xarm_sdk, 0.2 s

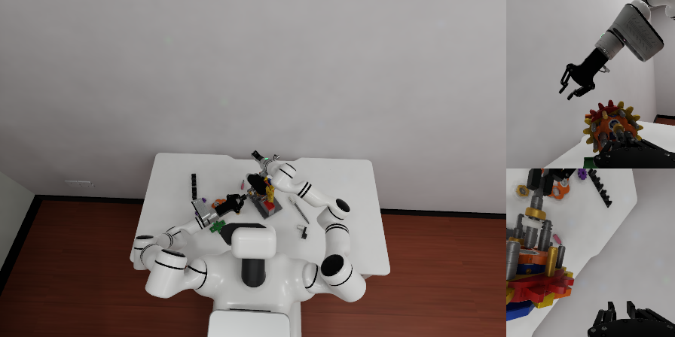R 543 14 262, 65 33 -69, 42 59 68, 23. L 380 60 194, 56 -83 0, -83 -56 -3, 7. Camera -157 -18 1373, 50 3 -87, 4 -100 -2
right.set_servo_cartesian([543.4, 14.5, 262.2, 135.1, 14.2, 130.7])
right.set_gripper_position(312)
left.set_servo_cartesian([380.0, 59.8, 193.9, -92.8, -88.4, -143.1])
left.set_gripper_position(98)

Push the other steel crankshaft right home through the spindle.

right.set_servo_cartesian([543.4, 14.6, 262.1, 135.1, 14.2, 130.7])
right.set_gripper_position(318)
left.set_servo_cartesian([381.3, 58.2, 193.8, -88.7, -87.9, -147.2])
left.set_gripper_position(0)
